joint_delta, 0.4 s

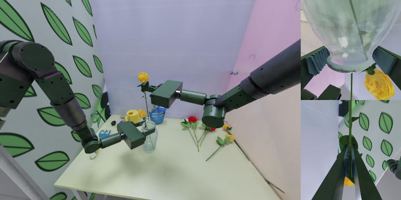R joints 62 108 -64 -111 -32 60 13, 576 26 414, 52 85 1, -84 52 -13, 4. L joints -47 101 82 -124 39 73 -9, 590 12 177, 62 -77 -15, 78 63 0, 77. Torso joints 543. Base. Camera 127 -1 557, 91 0 -42, 0 -100 0

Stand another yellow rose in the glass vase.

R456473522486511514423496 L500500500500500500500488 B500500500
